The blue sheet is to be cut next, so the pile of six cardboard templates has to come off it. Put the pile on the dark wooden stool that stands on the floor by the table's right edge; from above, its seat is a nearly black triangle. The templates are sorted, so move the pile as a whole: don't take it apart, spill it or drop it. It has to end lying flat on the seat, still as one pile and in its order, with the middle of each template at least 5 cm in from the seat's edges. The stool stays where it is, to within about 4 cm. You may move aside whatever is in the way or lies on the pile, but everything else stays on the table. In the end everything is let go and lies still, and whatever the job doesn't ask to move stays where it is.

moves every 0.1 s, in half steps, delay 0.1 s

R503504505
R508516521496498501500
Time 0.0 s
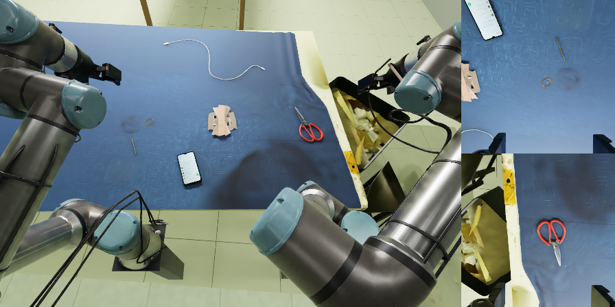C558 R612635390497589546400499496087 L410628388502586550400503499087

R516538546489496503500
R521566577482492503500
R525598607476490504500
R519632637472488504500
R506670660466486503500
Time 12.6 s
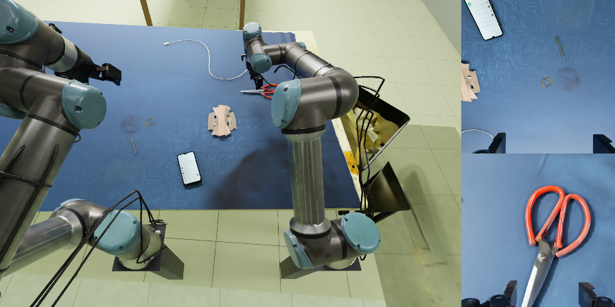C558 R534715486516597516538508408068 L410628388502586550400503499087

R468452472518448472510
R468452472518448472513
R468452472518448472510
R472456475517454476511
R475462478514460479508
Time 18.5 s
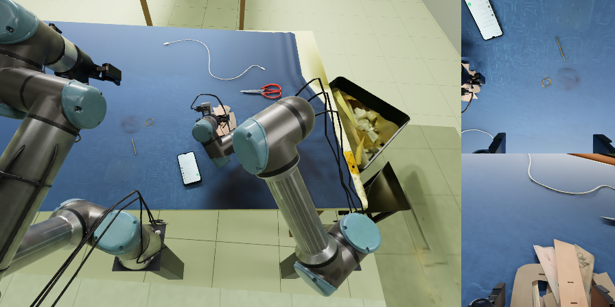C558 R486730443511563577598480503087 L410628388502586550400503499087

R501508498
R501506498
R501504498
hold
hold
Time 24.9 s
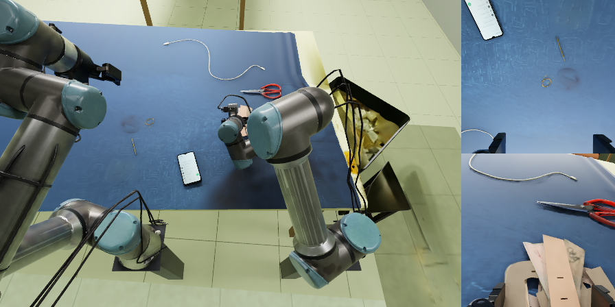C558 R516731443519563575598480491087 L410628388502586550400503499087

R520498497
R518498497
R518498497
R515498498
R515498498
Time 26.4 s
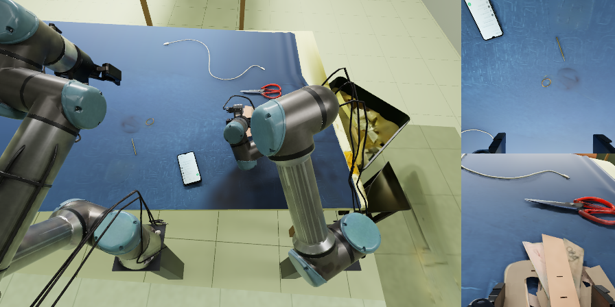C558 R522731443520563575598480490087 L410628388502586550400503499087

R511498499
R509498498
R508500500
R506502500
R504502499
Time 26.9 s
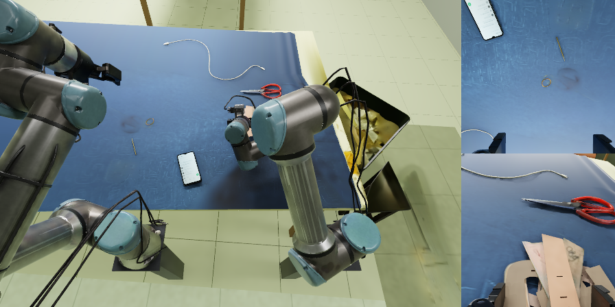C558 R523731443520563575598480490087 L410628388502586550400503499087

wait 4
R500500500
R504498501
R506498500
R510498501
R512498501
R516498501498498499500
R520498502
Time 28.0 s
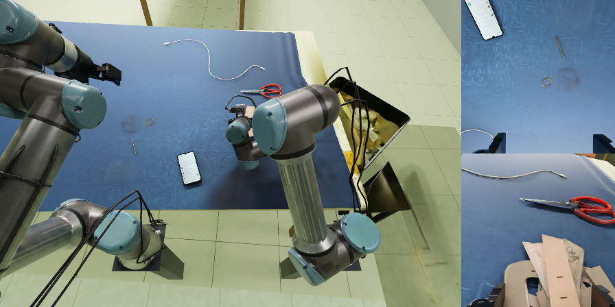C558 R524731443520563575598481490087 L410628388502586550400503499087

R522498502498496499500
R524498503
R525498501500496500500
R527498501
R527498501500496500500
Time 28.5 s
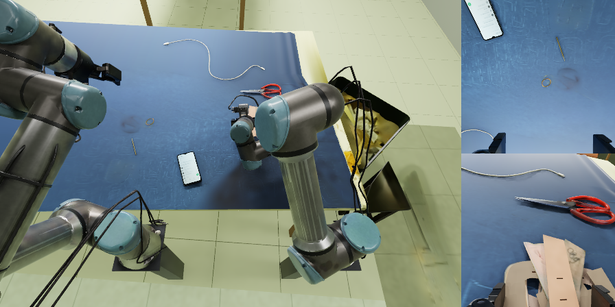C558 R527731443519563575598480492087 L410628388502586550400503499087

R527498501
R527498500
R529498500
R530498498
R530498498
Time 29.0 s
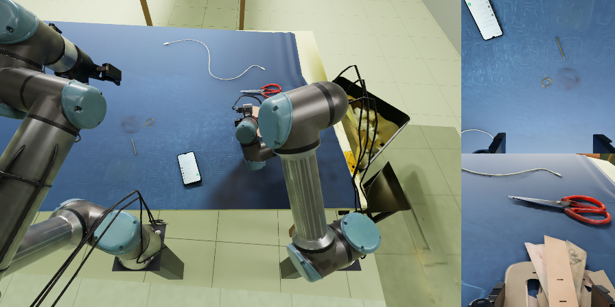C558 R531731443518563575598480493087 L410628388502586550400503499087

R530498498
R530498498
R530498498500502500500
R528498496
R528498496
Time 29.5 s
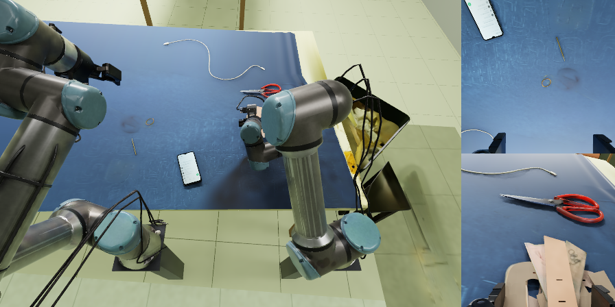C558 R536731443518563575598480493087 L410628388502586550400503499087

R528498496
R528498498
R530498498
R530498498
R530498498
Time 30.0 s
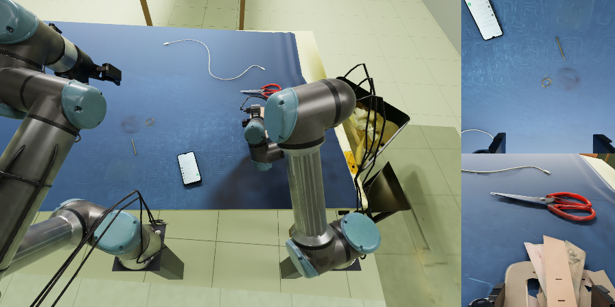C558 R540731442518563575598480493087 L410628388502586550400503499087

R530498498500502500500
R528498498
R528498498
R528498496
R530498496
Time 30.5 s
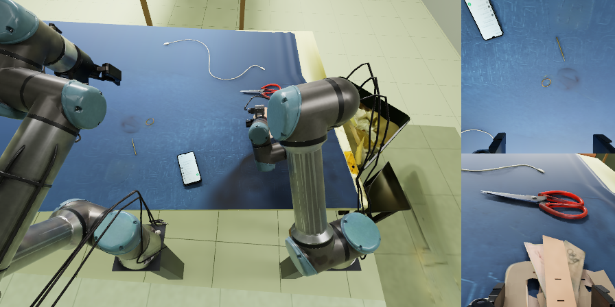C558 R544731442519563575598481492087 L410628388502586550400503499087

R530498496
R530498498
R530498498
R528498498
R528498498
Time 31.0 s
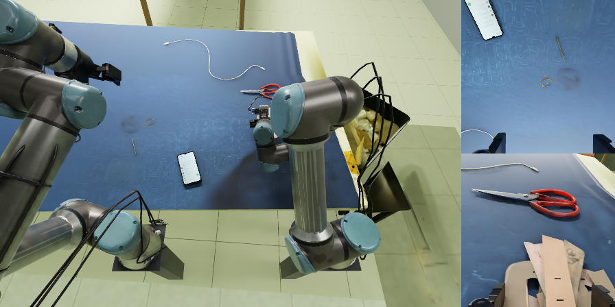C558 R548731442519563575598481492087 L410628388502586550400503499087

R521498498
R521498498
R520498497
R520498497
R519498499
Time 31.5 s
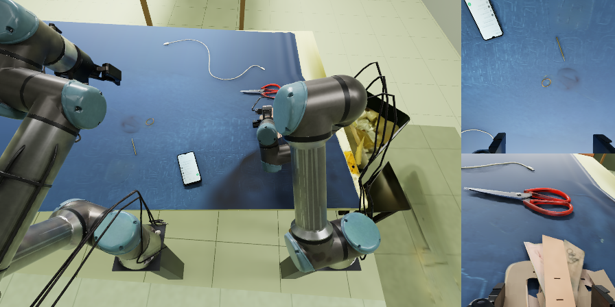C558 R552731441519563575598481492087 L410628388502586550400503499087

R517498499
R517498499
R515498498
R513498498
R513498498
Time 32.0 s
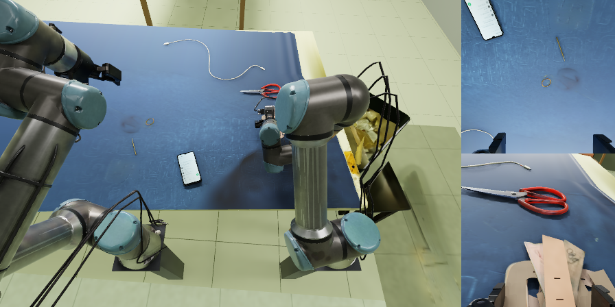C558 R554731441519563575598481492087 L410628388502586550400503499087

R513498499
R511498499
R511498499
R508498500
R508498500
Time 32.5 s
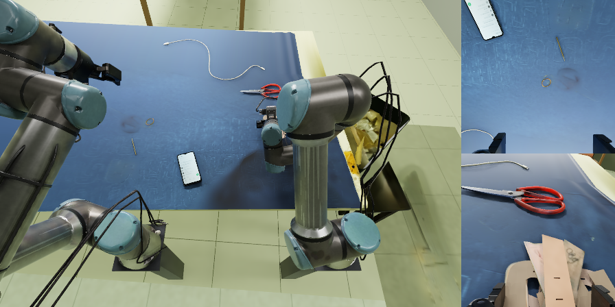C558 R556731441519563575598481492087 L410628388502586550400503499087

R508498500
R509498498
R509498498
R509498498
R509498498
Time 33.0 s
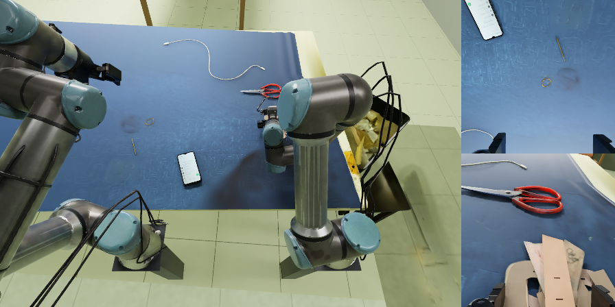C558 R557731441519563575598481492087 L410628388502586550400503499087

R508498500
R506500500
R504502499
hold
hold
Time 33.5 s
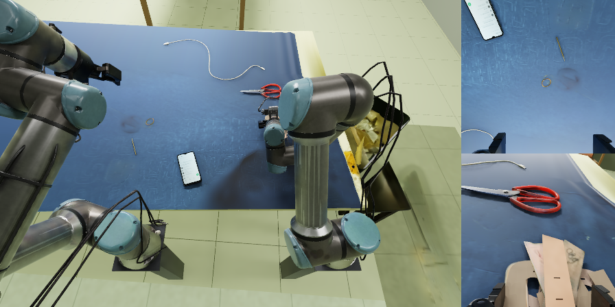C558 R558731440519563575598481492087 L410628388502586550400503499087

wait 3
R502500501
R502498501
R504498499
R506498500
R509498498
R513498498
R517498499
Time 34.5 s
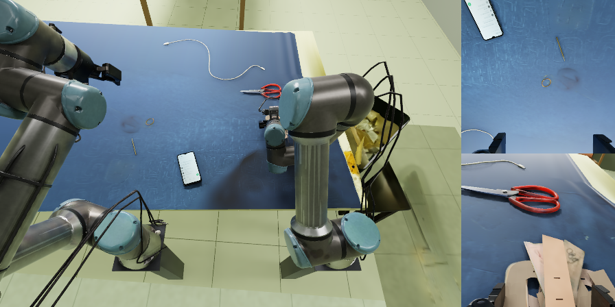C558 R559731440519563575598481492087 L410628388502586550400503499087

R520498497
R521498498
R524498496
R526498497
R528498496
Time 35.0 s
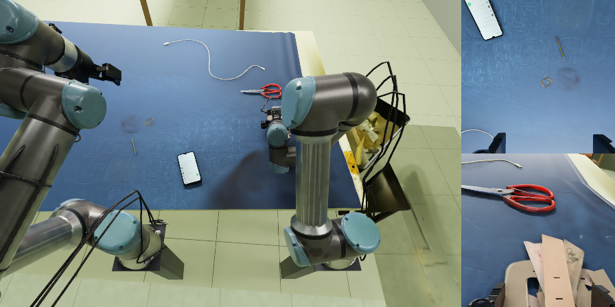C558 R562731440519563575598481492087 L410628388502586550400503499087

R528498496
R528498496
R528498498
R528498498
R530498498
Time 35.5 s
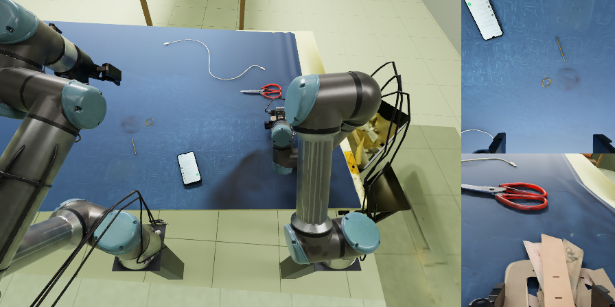C558 R566731440519563575598481492087 L410628388502586550400503499087

R530498498
R530498498
R530498498
R530498498501498498500
R530498496
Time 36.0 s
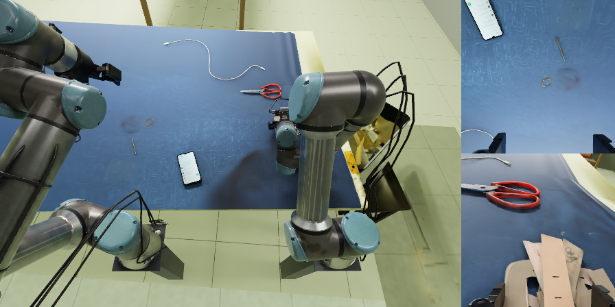C558 R570731439519563575598481492087 L410628388502586550400503499087

R530498496
R528498498
R528500498
R528500498
R530500498
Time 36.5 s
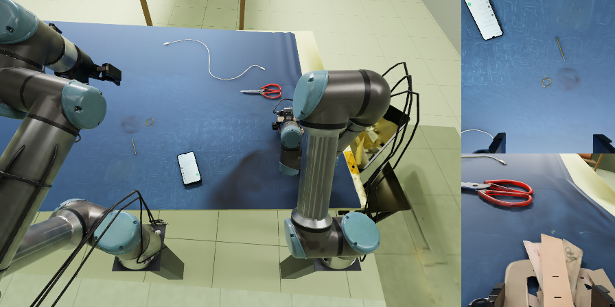C558 R574731439519563575598480493087 L410628388502586550400503499087

R530500498
R530500498
R530500498
R528500498500498500500
R528500498
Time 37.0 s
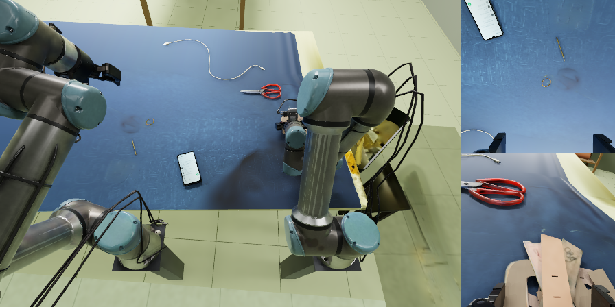C558 R578731439518563576598480493087 L410628388502586550400503499087

R530500498
R530500498
R530500498
R530500498
R530500498
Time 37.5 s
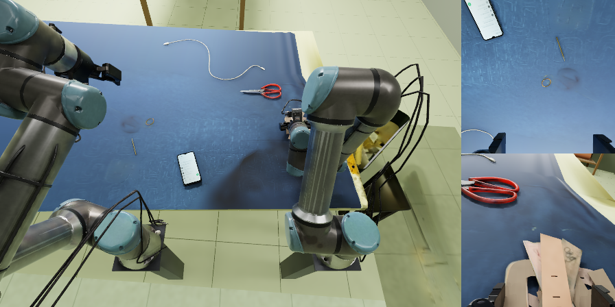C558 R582731438518563576598480494087 L410628388502586550400503499087

R528500498
R521500498
R521500498
R521500498
R520500497500498500500
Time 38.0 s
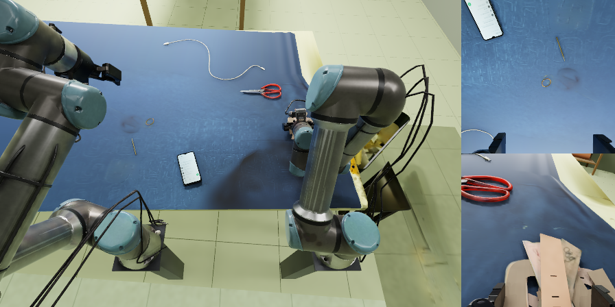C558 R586731438518563576598480494087 L410628388502586550400503499087

R520500497
R517500499
R517500499
R515500500
R515500500
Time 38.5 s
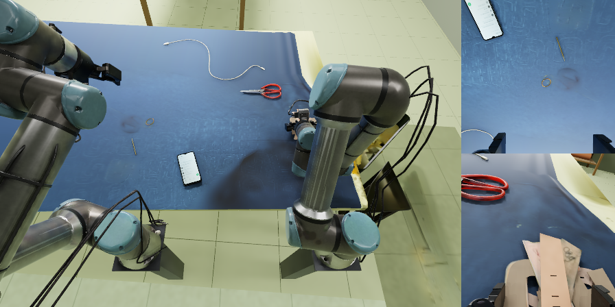C558 R589731438517563576598480495087 L410628388502586550400503499087

R513500499
R513500499
R511500499
R511500499
R509500498
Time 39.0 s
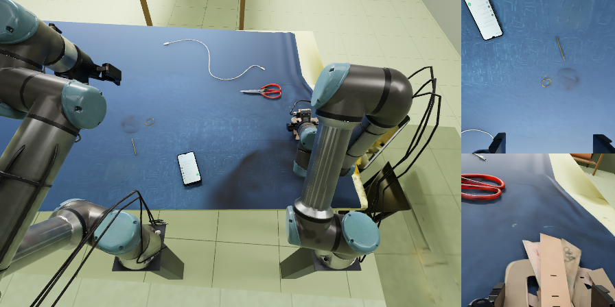C558 R591731438517563576598480495087 L410628388502586550400503499087

R509500498
R509500498
R509500498
R508500500
R508500500
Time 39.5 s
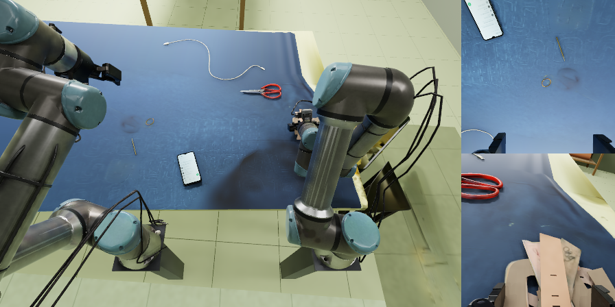C558 R592731438517563576598480495087 L410628388502586550400503499087

R508500500
R508500500
R506500500
R504502499
R504502499
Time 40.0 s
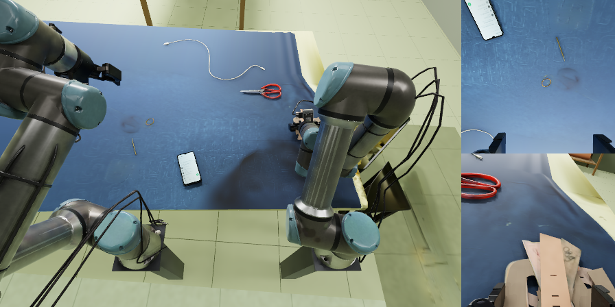C558 R593731438517563576598480495087 L410628388502586550400503499087

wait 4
R501500498
R501498498
R502500499
R504500499
R510500501
R513500499
R519500499
R521500500500498500500
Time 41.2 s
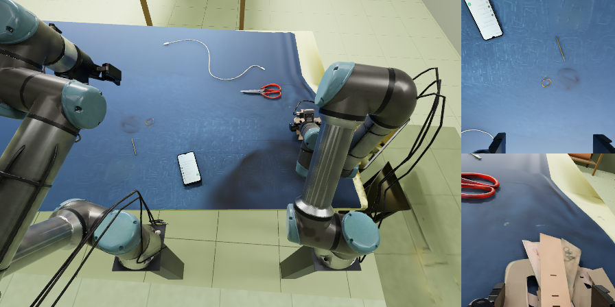C558 R594731438517563576598480495087 L410628388502586550400503499087

R525500499
R525500499
R527500500
R527500500
R529500500
